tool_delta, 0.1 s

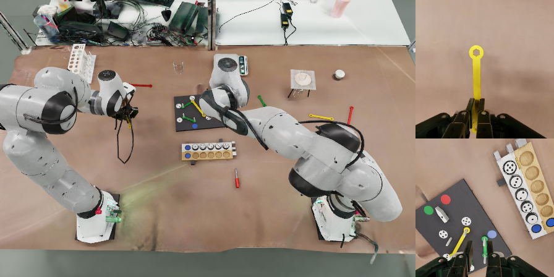R 13 1093 705, -13 99 11, -41 4 -91, 23. L -401 1218 722, 1 100 0, 98 -1 22, 9. Camera 1286, 0 89 45, 100 0 0

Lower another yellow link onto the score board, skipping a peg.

R500500500500500500499 L505543477501500525491
